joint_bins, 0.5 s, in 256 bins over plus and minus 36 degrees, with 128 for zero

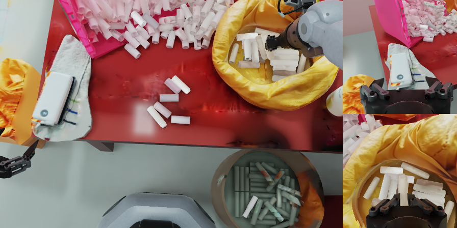R joints 50 57 -127 75 132 -28 -5, 620 -316 71, 32 9 -94, 24 -97 -1, 16. L joints 120 -70 -70 -137 -26 29 27, 306 329 146, 79 -21 -57, -27 -96 -3, 90. Camera 176 -51 907, 26 1 -97, 5 -100 0

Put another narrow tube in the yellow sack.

124 136 117 120 134 134 120 88 128 128 128 128 128 128 128 255
